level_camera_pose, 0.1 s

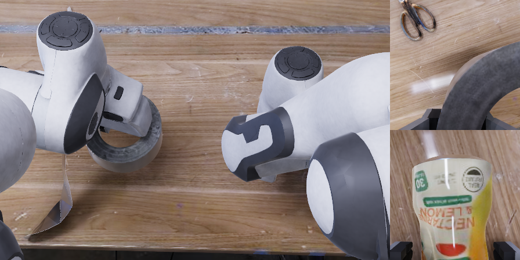R 149 1083 475, -1 100 -1, 28 1 96, 77. L -171 956 453, -2 100 1, 96 2 -29, 28. Camera 1127, 0 91 42, 100 0 0
R537771369499600499528501596077 L457739363498600501596502471028

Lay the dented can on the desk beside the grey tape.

R537771369500600500528500596072 L457739363498600501596502471021
